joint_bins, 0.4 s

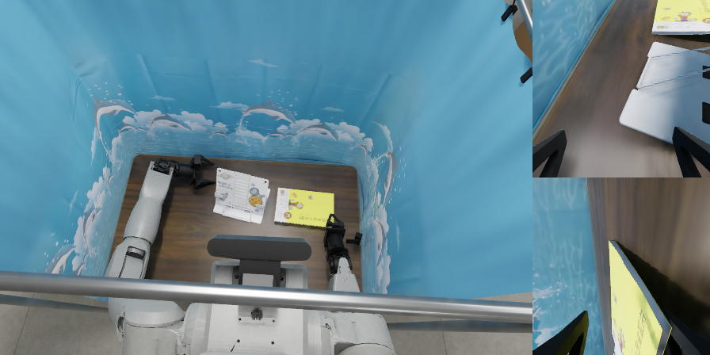R joints 34 -9 -3 119 -101 0 -22, 423 -264 53, 90 3 -44, -44 2 -90, 59. L joints 19 34 -18 -68 12 -2 76, 612 237 60, 13 -89 -43, -99 -17 4, 89. Camera 22 -13 1310, 42 1 -91, 4 -100 1

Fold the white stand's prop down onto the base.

147 128 125 144 127 129 129 193 138 117 117 134 118 126 127 253
